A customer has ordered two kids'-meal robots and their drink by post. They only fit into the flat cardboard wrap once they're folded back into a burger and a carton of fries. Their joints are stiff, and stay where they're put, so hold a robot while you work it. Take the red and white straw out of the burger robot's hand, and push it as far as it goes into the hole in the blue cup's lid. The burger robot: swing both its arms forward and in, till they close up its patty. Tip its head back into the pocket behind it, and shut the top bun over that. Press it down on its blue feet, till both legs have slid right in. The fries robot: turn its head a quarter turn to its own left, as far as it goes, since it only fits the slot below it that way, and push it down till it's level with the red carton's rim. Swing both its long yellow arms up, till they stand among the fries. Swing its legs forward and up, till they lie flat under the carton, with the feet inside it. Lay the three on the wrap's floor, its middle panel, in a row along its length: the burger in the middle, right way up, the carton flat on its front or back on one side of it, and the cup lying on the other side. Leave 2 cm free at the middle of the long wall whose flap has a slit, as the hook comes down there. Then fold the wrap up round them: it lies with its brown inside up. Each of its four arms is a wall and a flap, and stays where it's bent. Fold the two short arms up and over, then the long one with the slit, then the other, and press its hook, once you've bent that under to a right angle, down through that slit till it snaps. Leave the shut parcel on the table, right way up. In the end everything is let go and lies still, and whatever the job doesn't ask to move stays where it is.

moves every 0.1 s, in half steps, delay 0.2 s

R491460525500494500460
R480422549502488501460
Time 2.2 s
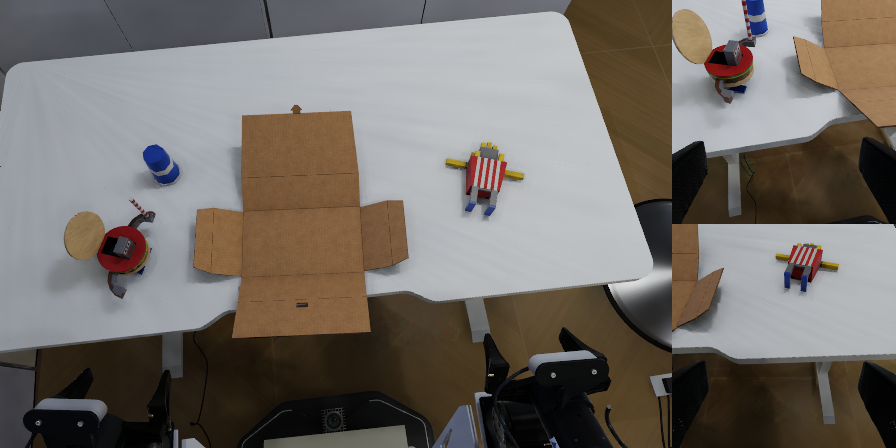C569 R563674277491558581600503509100 L428674264501558582600501498100

R467392574506482500460
R462384587508482500464
R451394595509482498477
R444404597507482498491
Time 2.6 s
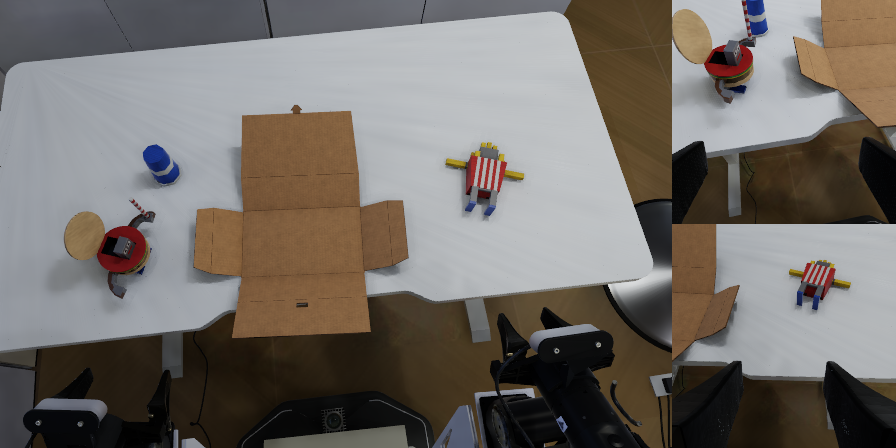C569 R558661286483558580598504518038 L428674264501558582600501498100

R443424588507482498500
R442438577506484500500
R444448570506488500500
R465462551506494500500
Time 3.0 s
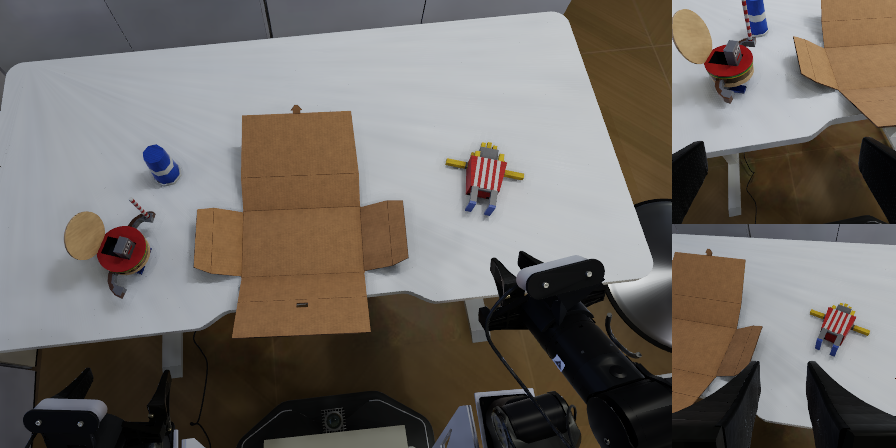C569 R549648300474557578596503529030 L428674264501558582600501498100

R462466550506494500500
R452468553507490498500
R440464560506488500500
R456470546506492500500
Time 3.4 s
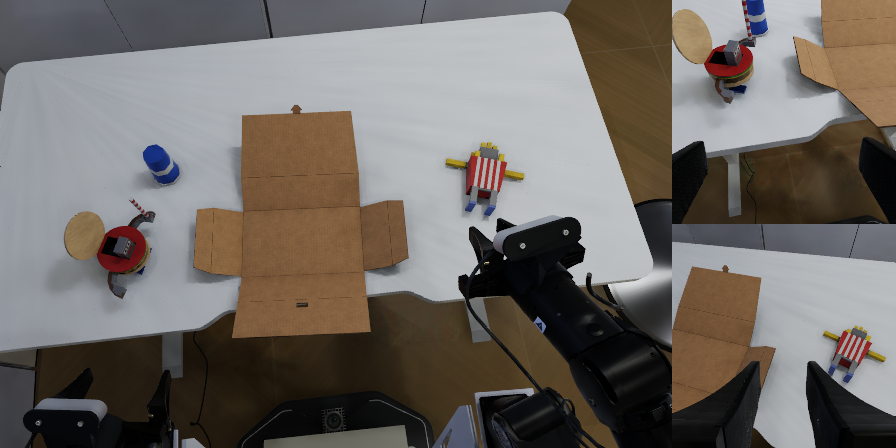C569 R543644307472556578595503532030 L428674264501558582600501498100

R452474545506492500500
R443476549506490500500
R431476556506488500500
R449480542506490500500
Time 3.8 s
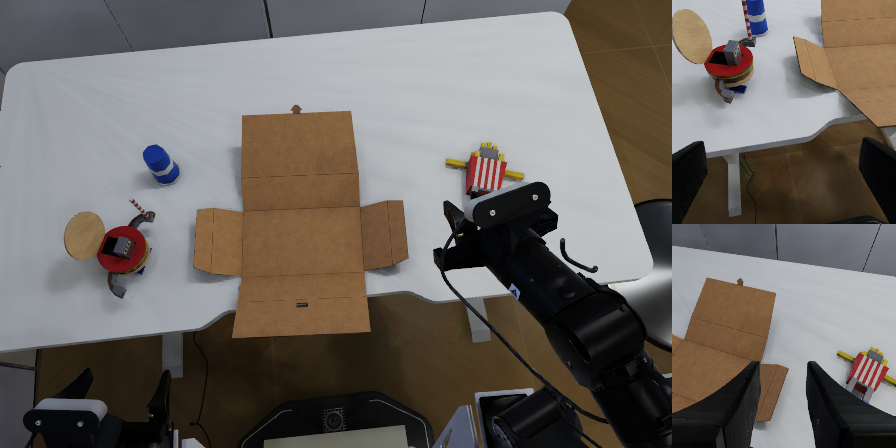C569 R534641315467556576592502538030 L428674264501558582600501498100

R446482539506490500500
R436486543506490500500
R423484547506488500500
R444486537506492502500
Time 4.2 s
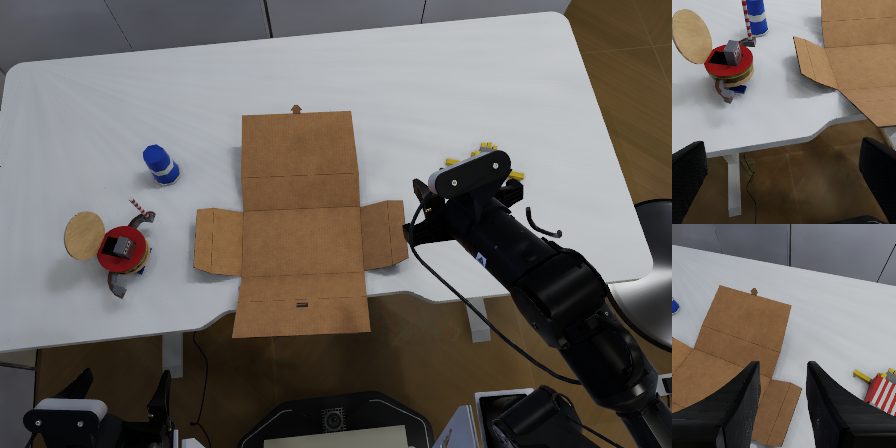C569 R524640322463556574590502544030 L428674264501558582600501498100

R443490534506490502500
R433492533506490502500
R417492537506486500500
R438494529506490502500
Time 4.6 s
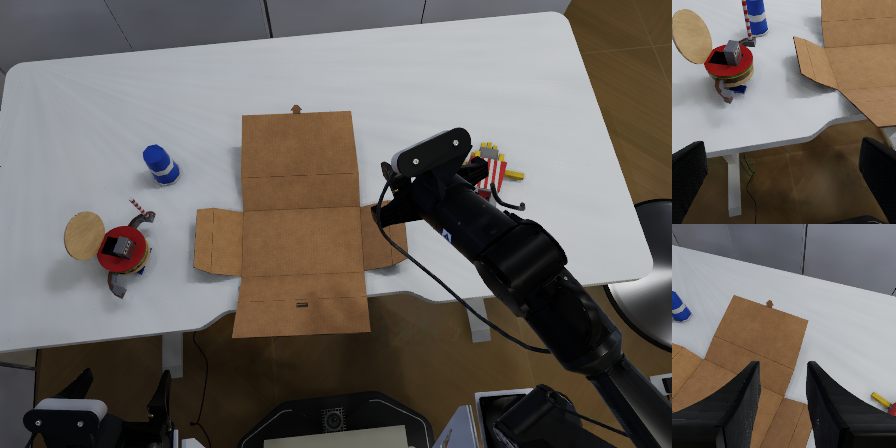C569 R514640327459555572587501548030 L428674264501558582600501498100

R439496527506490502500
R431498527506490502500
R415500529506488500500
R438498522506490500500
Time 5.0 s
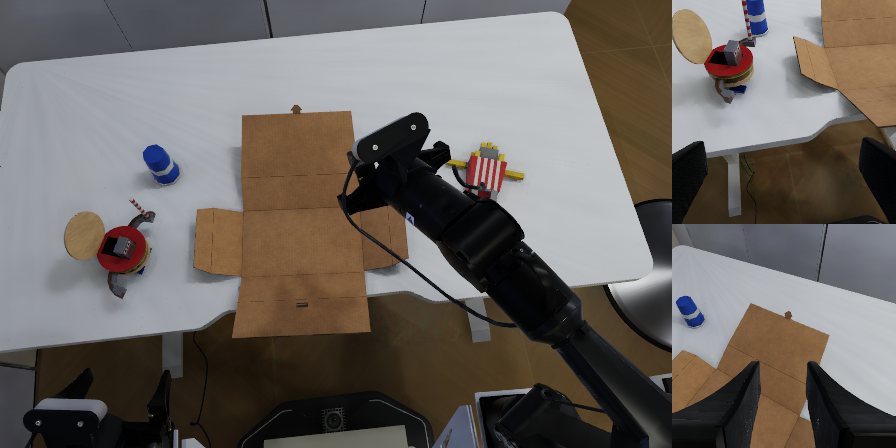C569 R503641332455555570585502553030 L428674264501558582600501498100

R436502520506490502500
R428504520508488502500
R414508520508486502500
R436504516506490502500
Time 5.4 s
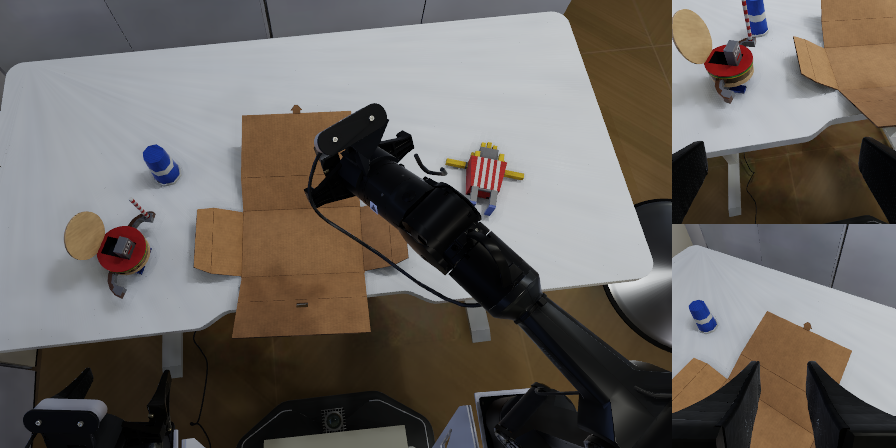C569 R492644335451555568581501558030 L428674264501558582600501498100

R437506512506490502500
R429508510506490502500
R413512507507488504500
R436508507505490504500
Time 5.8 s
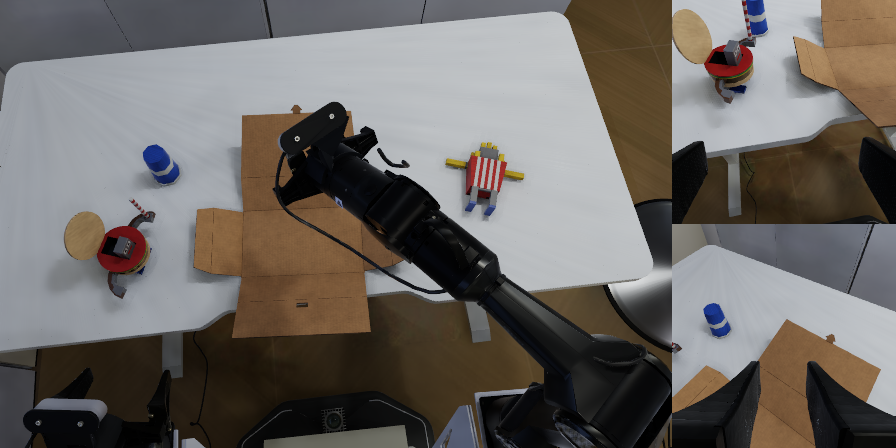C569 R482647337447554565578501563030 L428674264501558582600501498100

R436510505505490504500
R429512501506488502500
R415518500506486502500
R436512499506490502500
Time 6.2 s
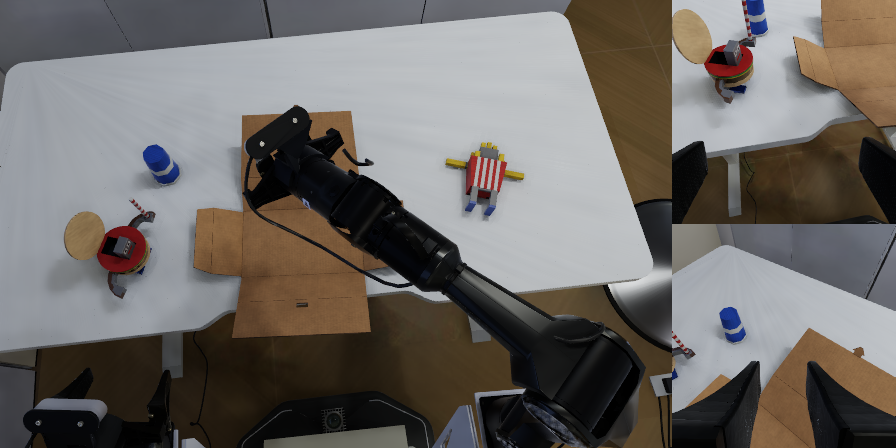C569 R472651337444554563575501566030 L428674264501558582600501498100

R437514497506490502500
R431516494505490504500
R419522492505488504500
R438516493505490504500
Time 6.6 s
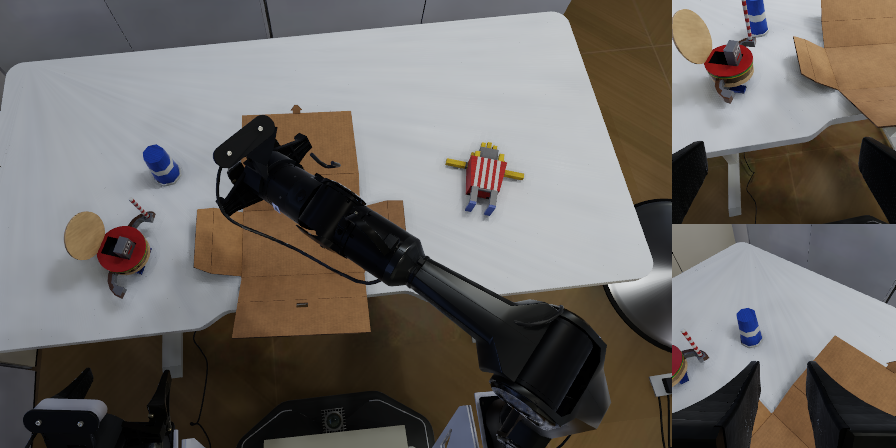C569 R460656337440553560571500571030 L428674264501558582600501498100

R439518489505490504500
R433520486505488504500
R421524485505486504500
R442516486505488504500
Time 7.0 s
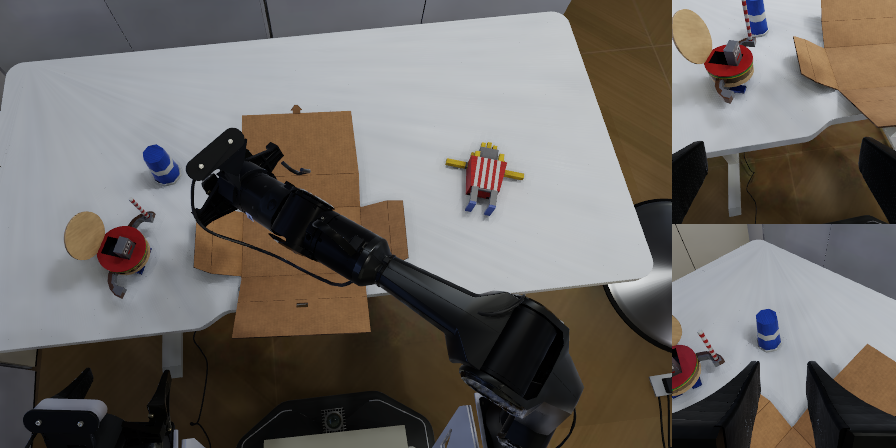C569 R450662335437553557567501574030 L428674264501558582600501498100

R442520484505490504500
R437524481505488504500
R430526477505488504500
R443522480505488504500
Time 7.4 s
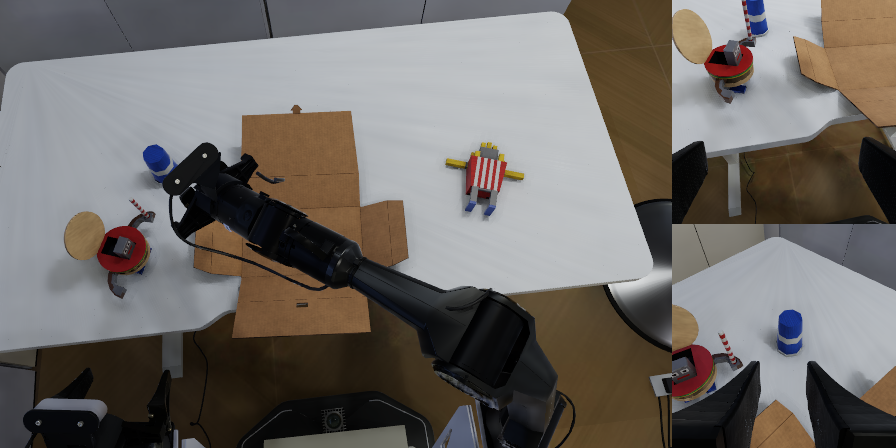C569 R441667332433552553563501578030 L428674264501558582600501498100

R453516483505490504500
R459510485505492504500
R461506485503492505500
R464506486503494503500
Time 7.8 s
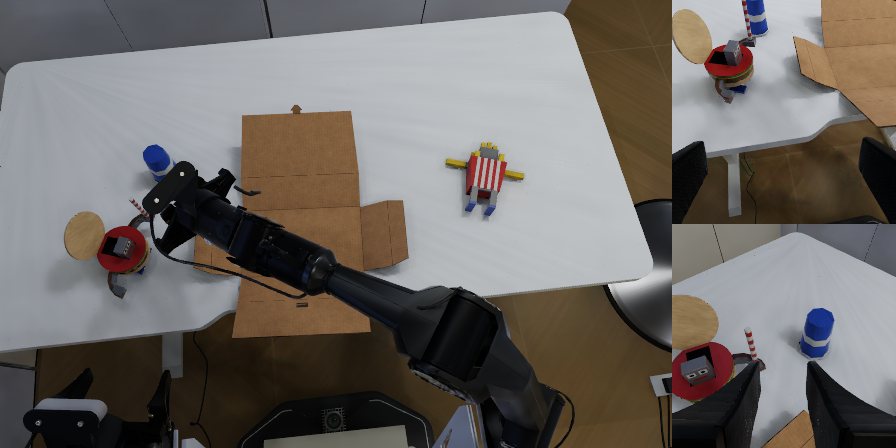C569 R433673329431552550559501581030 L428674264501558582600501498100

R468504487503494503500
R472500490503494505500
R475498491503494503500
R477498492503496505500
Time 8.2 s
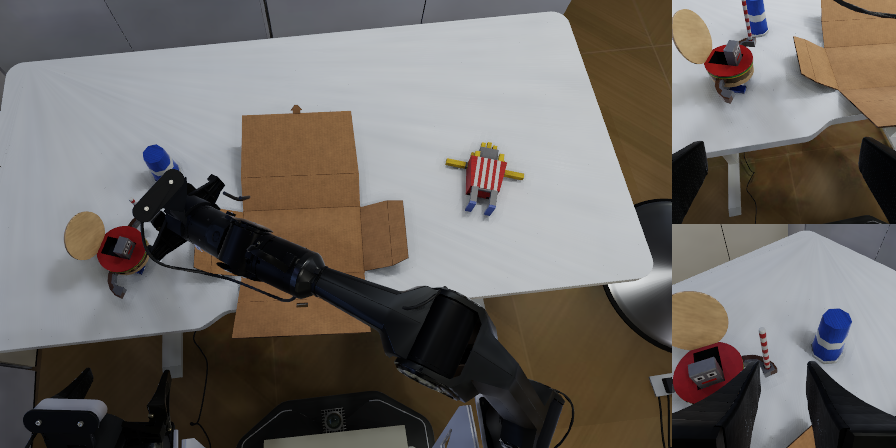C569 R429676327430552548557500582030 L428674264501558582600501498100

R477498492503496503500
R476498489503496505500
R481496493503496503500
R486492496503496503500
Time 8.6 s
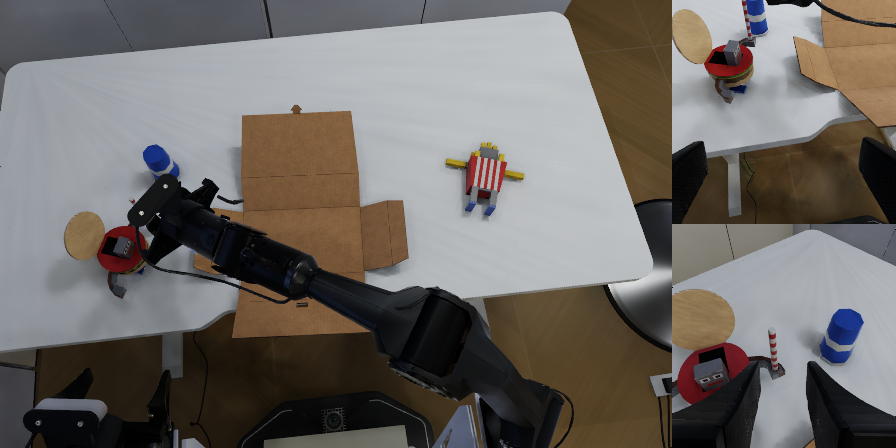C569 R426678326429552547555501583030 L428674264501558582600501498100

R490488499505496504500
R492488498505498504500
R492488498
R494490498
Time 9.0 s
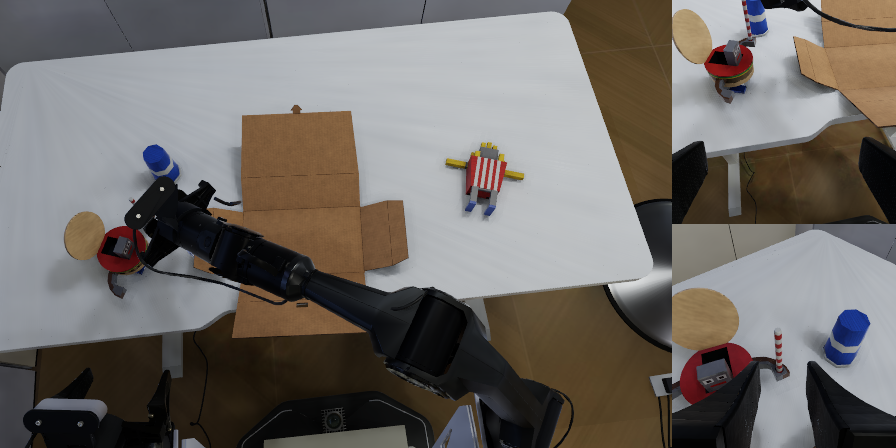C569 R425678326428552547555500584030 L428674264501558582600501498100

R494492498
R496494499
R498494499
hold
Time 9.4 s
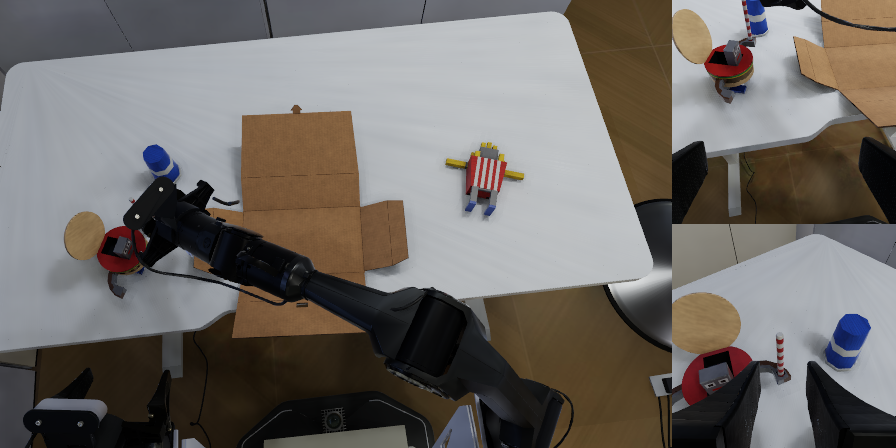C569 R425677326428550547554500584030 L428674264501558582600501498100

hold
hold
R478512513
R458526524
R452534530
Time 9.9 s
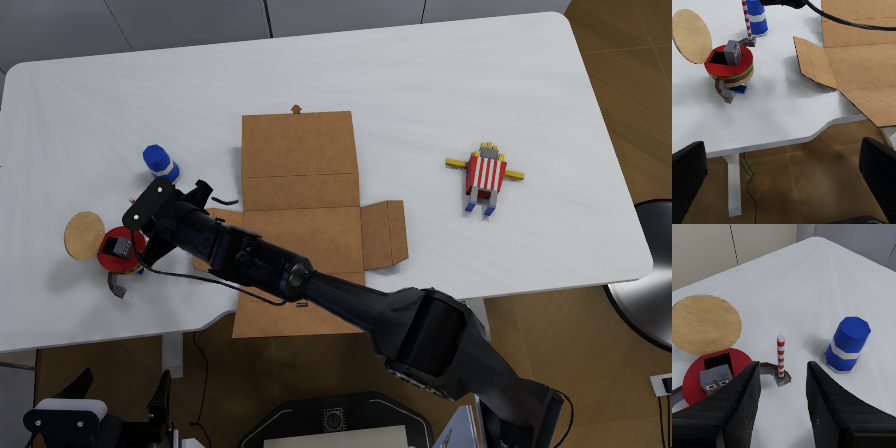C569 R424677326427549547554500584030 L428674264501558582600501498100

R459544530
R470538525495500495500
R478530519497500495500
R492520512
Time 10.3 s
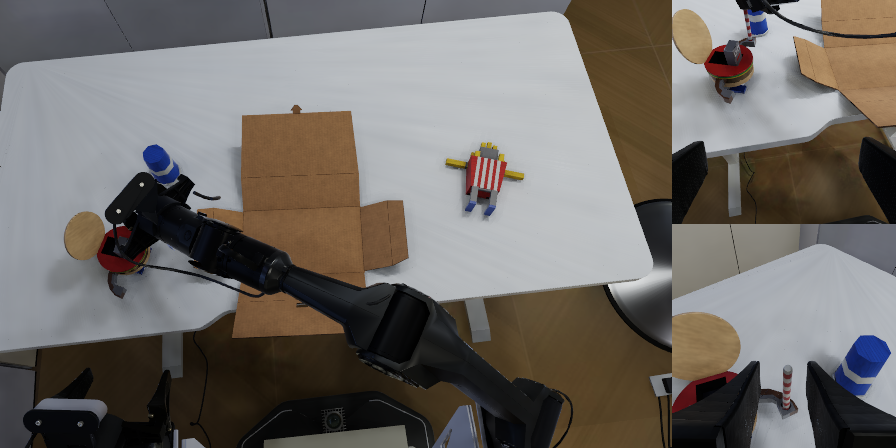C569 R415682330426548547553500585030 L428674264501558582600501498100

R502512509
R507510506
R507506506
R509508506497502495470
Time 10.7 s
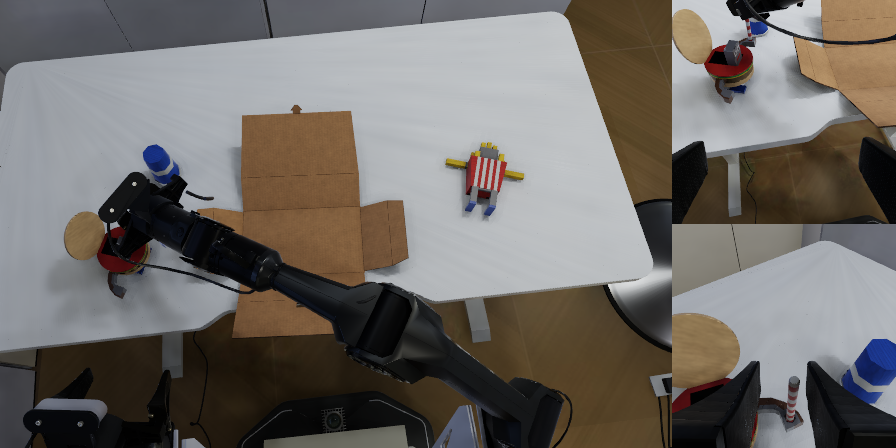C569 R413683331426548547553500585030 L428674264501558582600501498100

R509508506497502495470
R507508504497502497484
R505506504499500498494
R503506503499500498494
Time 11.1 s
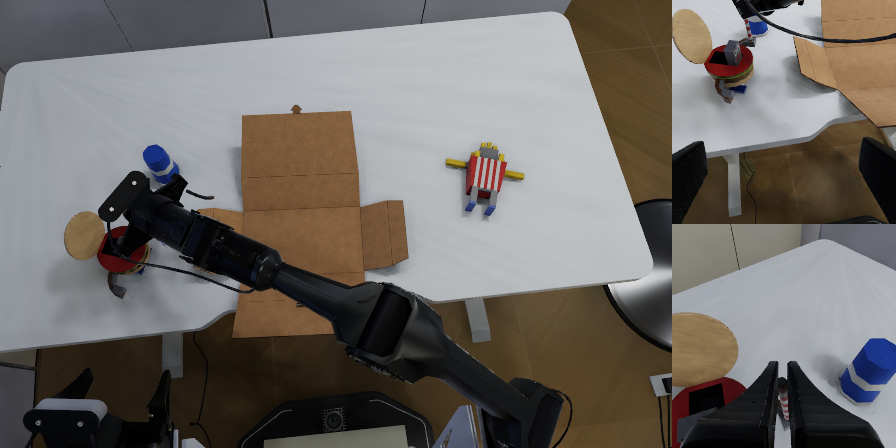C569 R413683331426549547553500585006 L428674264501558582600501498100

R503506503499500498494
R504504501 L494486509494506513470
R502504501 L487470517489512526470
L482458528486518538483
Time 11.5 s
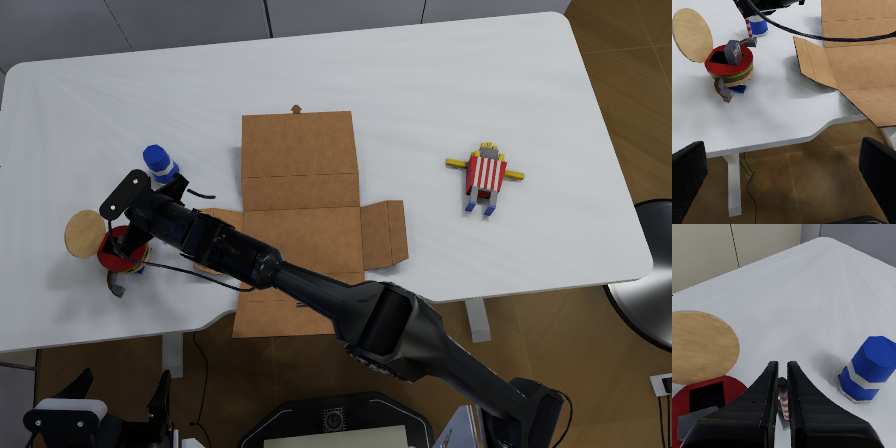C569 R413683331427550546553500585006 L428674264501558581600502497087

L480452534485520541500
R502484501 L483452541485522541500
R502464499 L483452545485524541500
R504448501 L484454550485524539500
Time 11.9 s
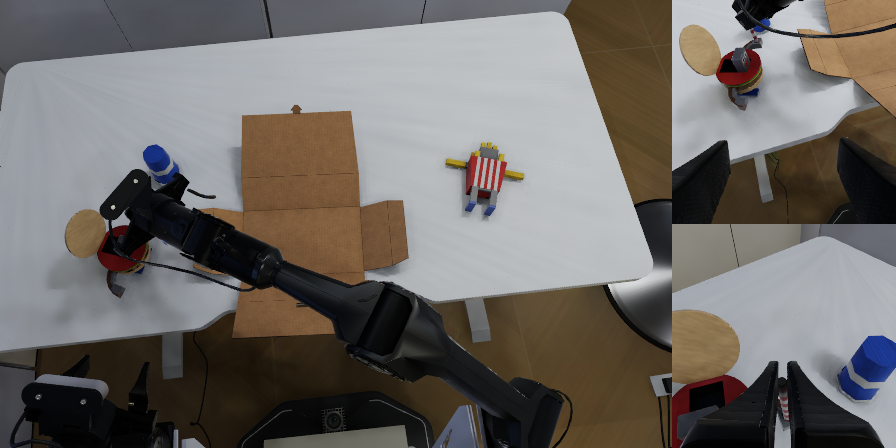C569 R414683331427550546553500585006 L425668268495566575597522487071

R504436501499500504494 L483456553485526539500
R522450510487504509494 L486460558485526539500
R539468515478508513494 L487464561483526539500
R556482522468512518494 L488468565484526537500
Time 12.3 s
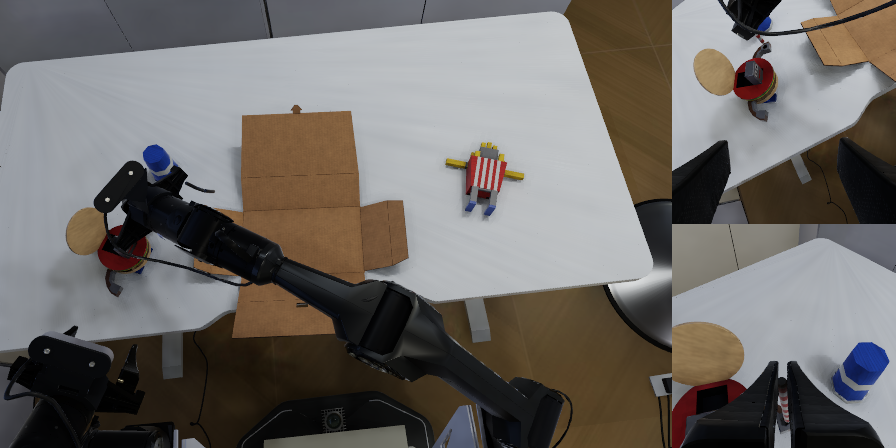C569 R415678332428552545554501584006 L422662275490572568587540470071

R563484528463514521494 L488470567484526537500
R562482530463514523494 L489476570484528537500
R562478530464514525494 L491476572484526535500
R563478528464514525494 L492482575484528535500
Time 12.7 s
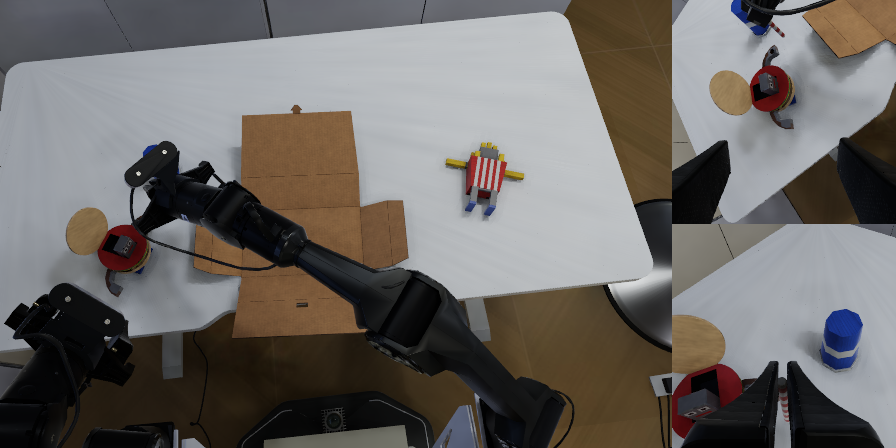C569 R426680336429558539560522577006 L420658285484577561572552453071

R563478528464514525494 L495484578484530535500
R562480530465516523494 L497490578482530535500
R565482528463516521494 L499492581482530535500
R566486524461514520494 L501498581483530533500
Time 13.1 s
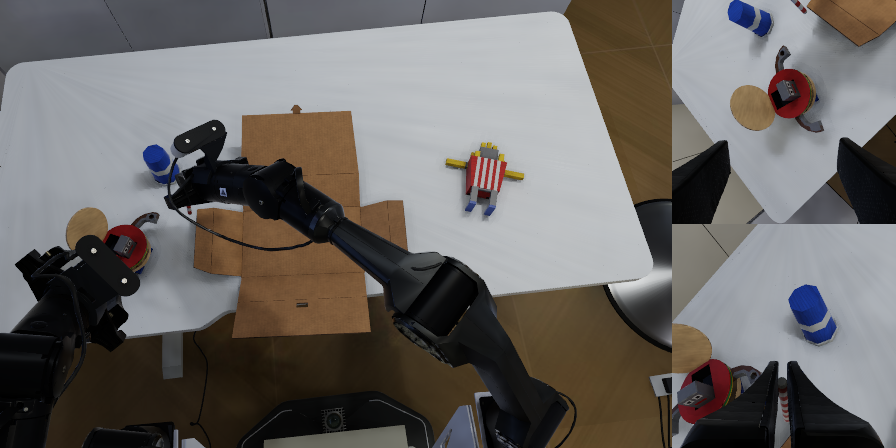C569 R436680341426558533563543565006 L419657295478580556556557440070

R566490522461512520494 L501502581483532533500
R566492522462512519494 L503508582481532532500
R566490522462514519494 L504512582481532532500
R566490522462514519494 L506514583481532532500
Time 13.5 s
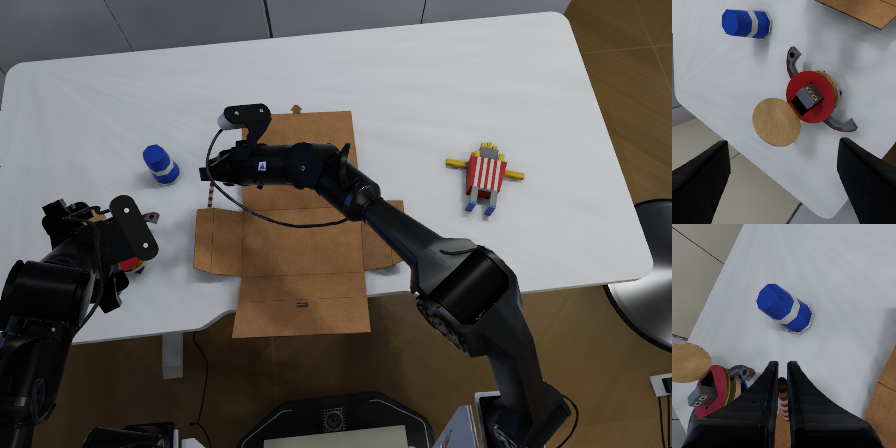C569 R450681347423558527563564544006 L418658309471583548531556423070

R565490522462512519494 L506516583481532530500
R565492522459512520494 L509522581481532530500
R565492520459512520494 L509526581481534530500
R567494520457514519494 L511530580479534530500
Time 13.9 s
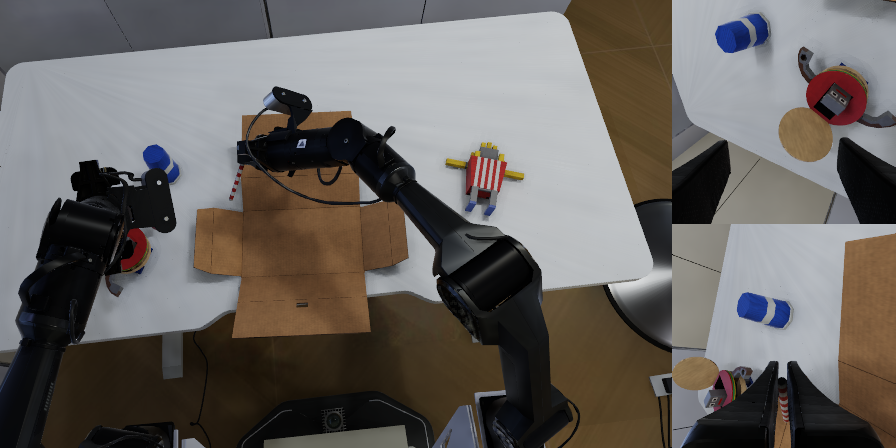C569 R461681352420556521560577523006 L418662321465583543508548413070

R565496520458514518494 L511534580479534530500
R565498522456514517494 L514538578479534530500
R565502522455514519494 L514542576479534530500
R541504511467508514494 L515546575478534529500
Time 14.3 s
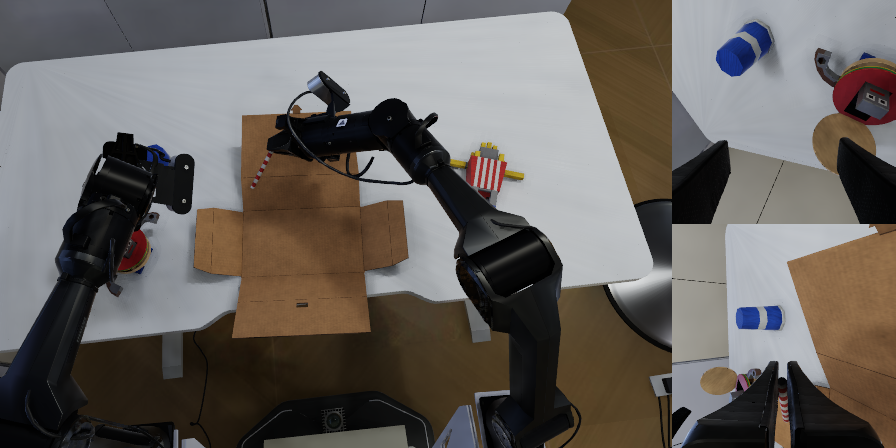C569 R473681357416552517553585500006 L420669333460583539486536408070

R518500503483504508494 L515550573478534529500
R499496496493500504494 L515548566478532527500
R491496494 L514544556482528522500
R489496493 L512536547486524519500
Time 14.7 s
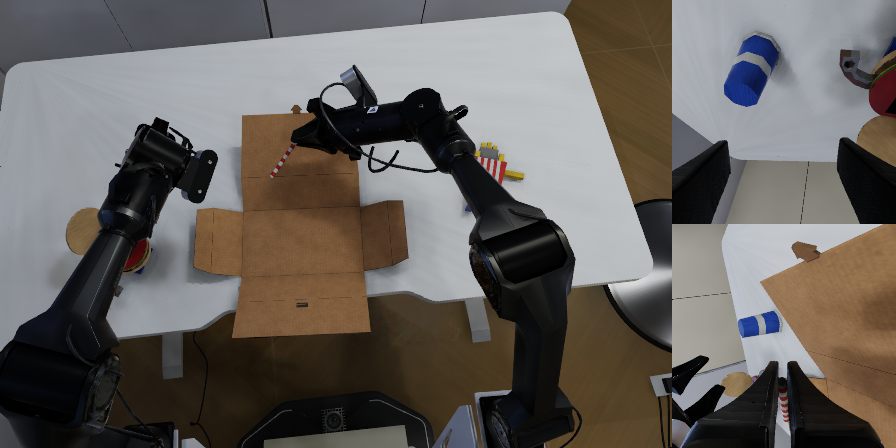C569 R480682360415550514549586487006 L421678344454581535465520408070

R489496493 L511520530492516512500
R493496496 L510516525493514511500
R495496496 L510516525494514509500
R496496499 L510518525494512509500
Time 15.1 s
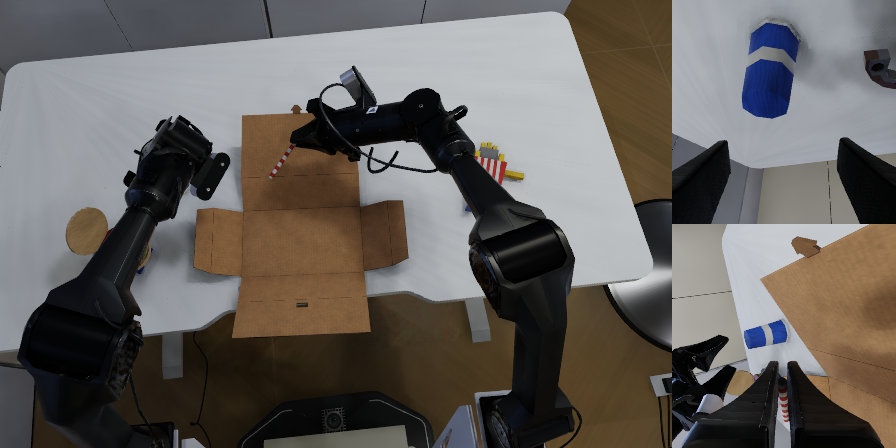C569 R480682359414550513548587485006 L422683349451580534456510411070

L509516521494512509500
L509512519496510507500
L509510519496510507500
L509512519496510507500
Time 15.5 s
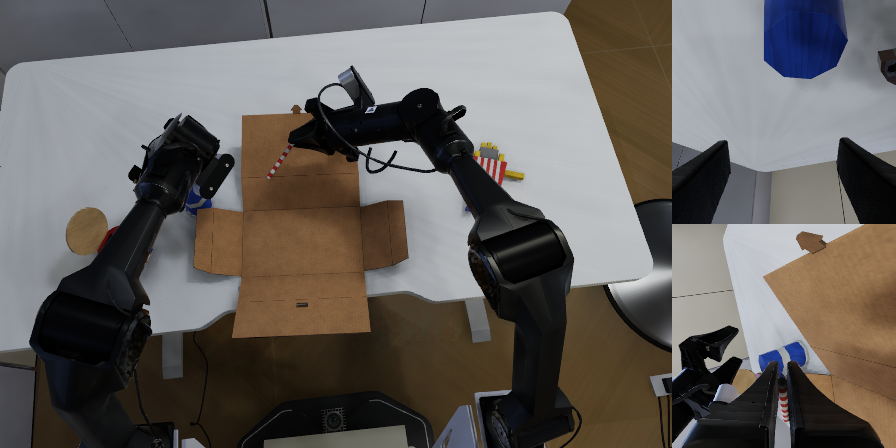C569 R479681359414549513547587485006 L423686351450580533451505413070

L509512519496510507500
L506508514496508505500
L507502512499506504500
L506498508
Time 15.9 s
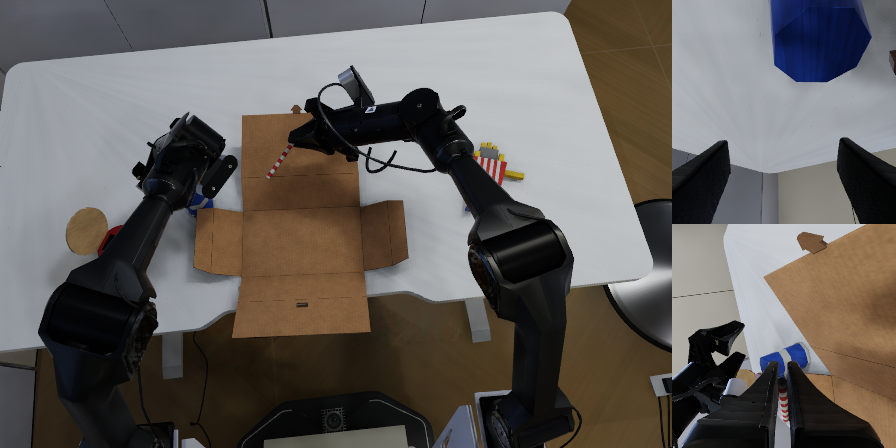C569 R479681359414549513547587485006 L423688353448579532448501415070

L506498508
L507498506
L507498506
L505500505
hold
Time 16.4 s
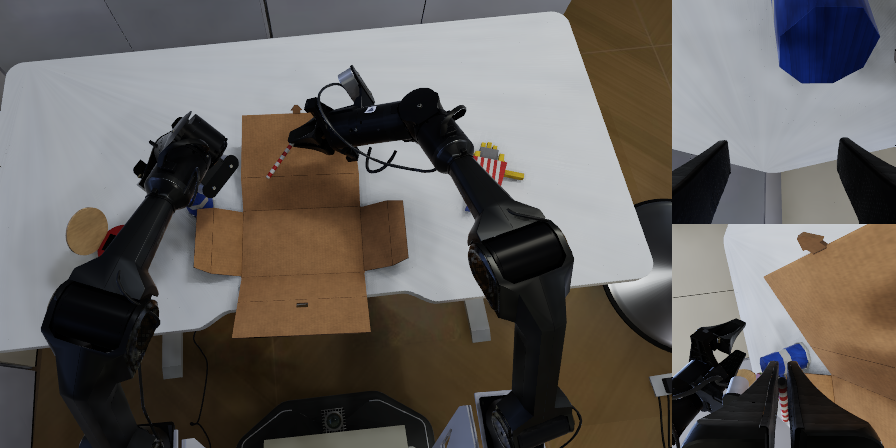C569 R479681359414549513547587485006 L424688354448579533447500415070

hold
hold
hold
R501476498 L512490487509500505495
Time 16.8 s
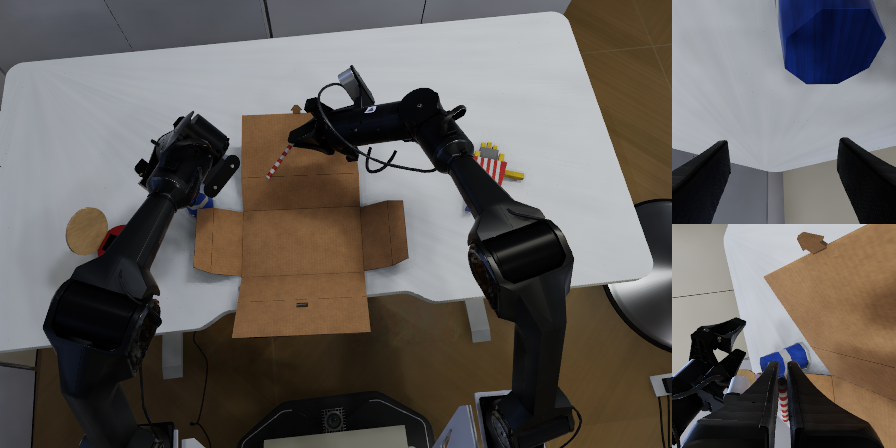C569 R479681359414549513547587485006 L424688354448579533446500416070

R501452498 L526480474518500509495
R502432499 L535476462525498513500
R503420497 L536474458530496512500
R505440495 L535482456530496512500
R505464495 L535490456532496513500
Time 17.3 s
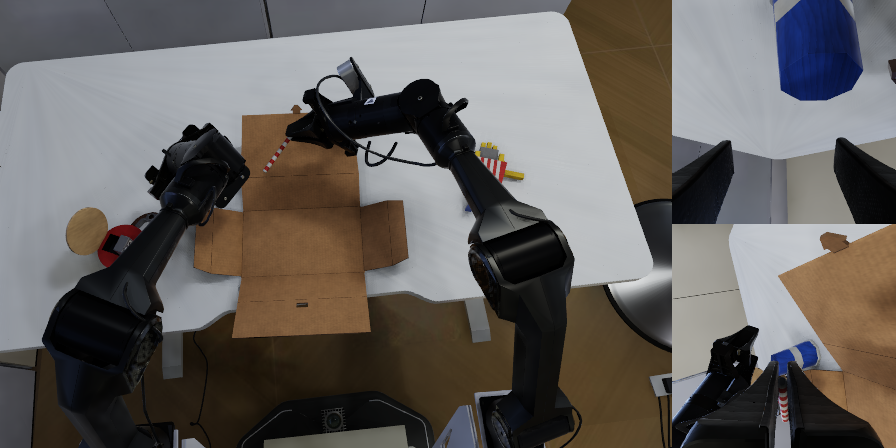C569 R478673359414549512547587484006 L429686350443571542444504417066

R505486497 L535498454532496513500
R502492499 L535504454534496511500
R502492499 L515518469514494508500
R502492499 L494530484496492507500
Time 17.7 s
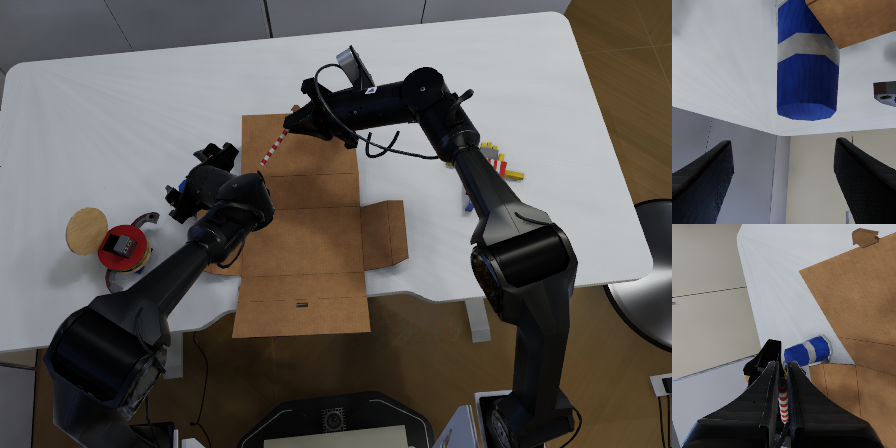C569 R478670359413549512547587484006 L437687344439559553442513419066

R504492499 L477540494481492507500
R502494499 L472548496475494508500
R502496499 L472546496478494506500
L476540498482494503500
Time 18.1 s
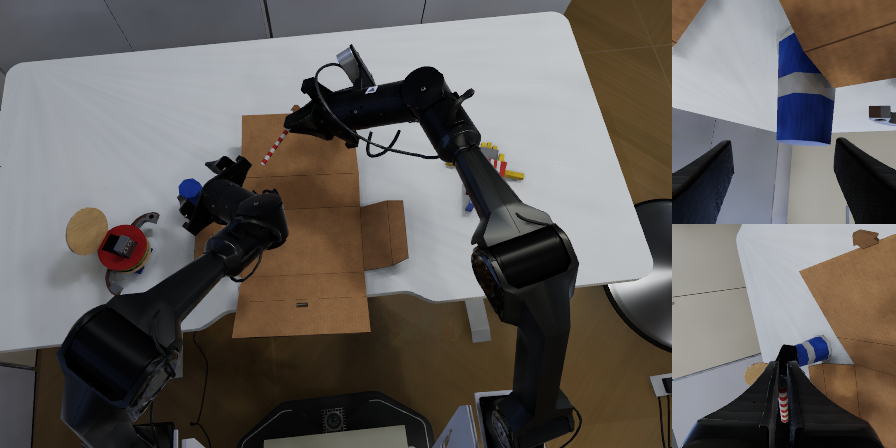C569 R479669359414549513547587485006 L438692343437559551442508419066

L482534499489494501500
L483530502494494500500
L487520501
L490510497
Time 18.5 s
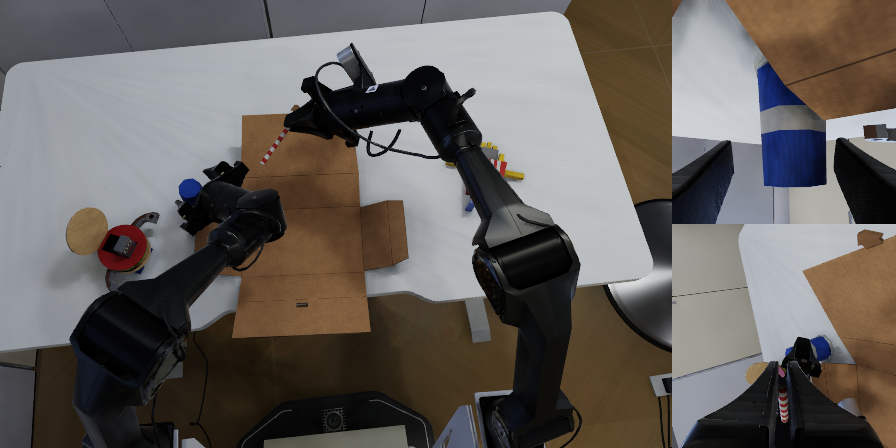C569 R479668359414549513547587485006 L436698343435561546443501418066

L490504497
L492502498
L492502498501496498460
L490502497501496498460
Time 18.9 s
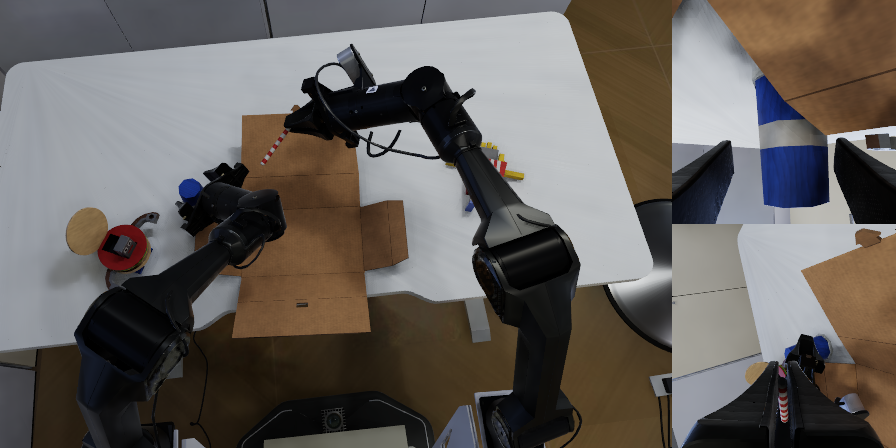C569 R479669359414549513547587485006 L436699343435561545443499418066

L493502496501496498460
L495502496501498498460
L495502496501498498460
L497502497501498498460
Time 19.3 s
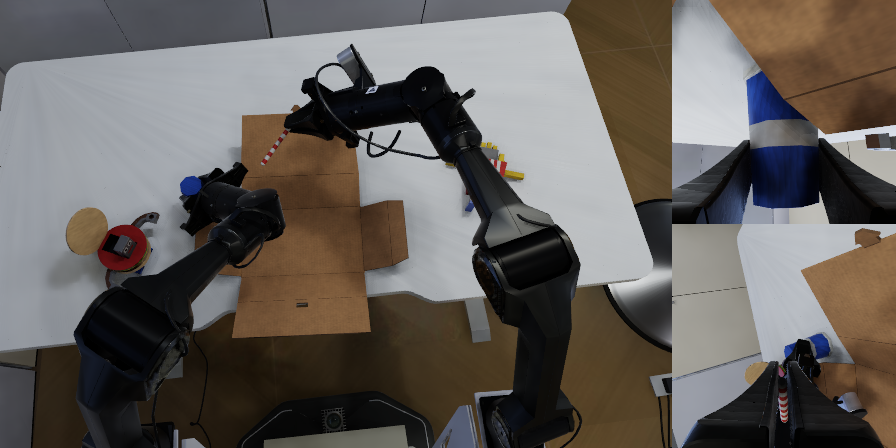C569 R479669359414549513547587485006 L435699344435561545443500418040

L495472503
L495444511504498499490
L499422512516498496490
L501406511529498493490
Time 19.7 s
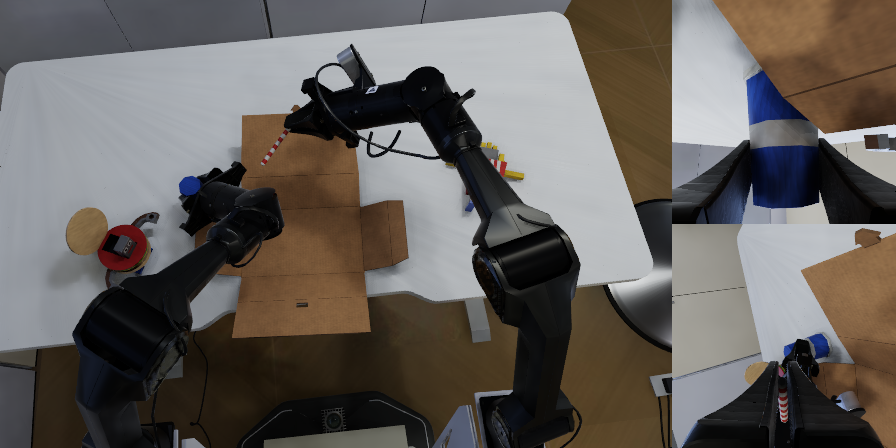C569 R479669359414549513547587485006 L434698344435562544445501417040

L506424502526494482490
L509446498520490472490
L514468494512490464490
L521478493508488457490
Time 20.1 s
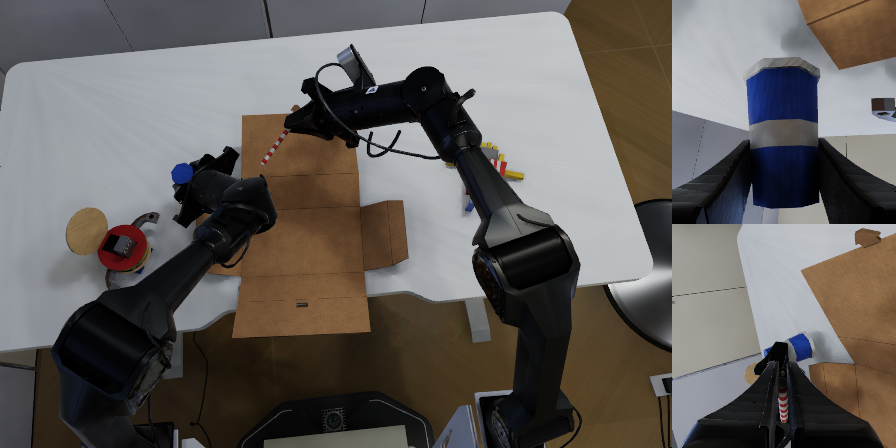C569 R479669359414549513547587485006 L435688345439562549448515416040

L525478492508488455490
L527478493508490455490
L527478493508490455490
L526476495506490454490
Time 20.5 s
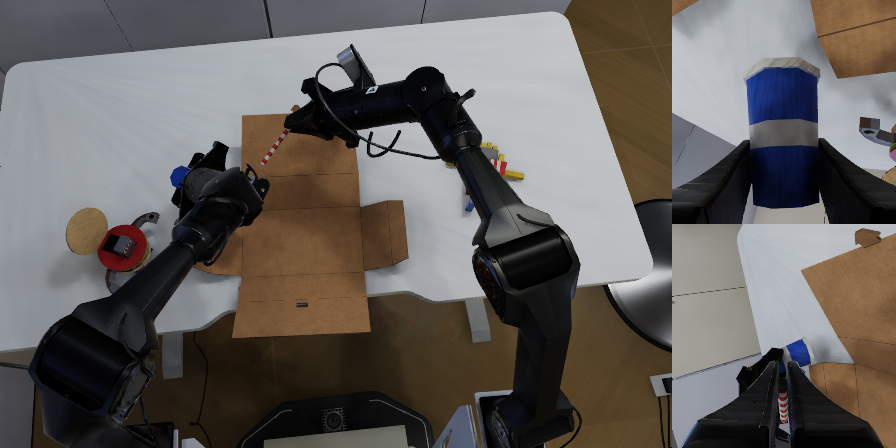C569 R479669359414549513547587485006 L436687342451575545462528412040

L526476495506490454490
L529476493508490455490
L529476493508490455490
L529476493508490455490
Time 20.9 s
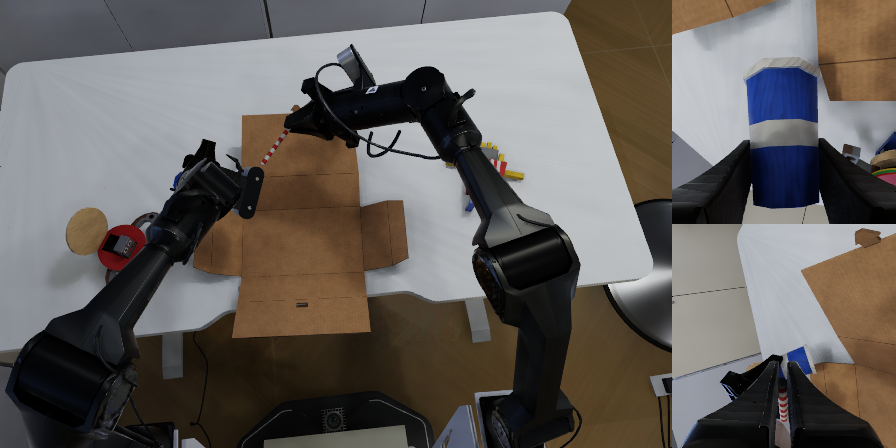C569 R479669359414549513547587485006 L439686340467584542479537410040

L528480489506488454490
L526482488506488456490
L528482487508488457490
L528482489508486455490
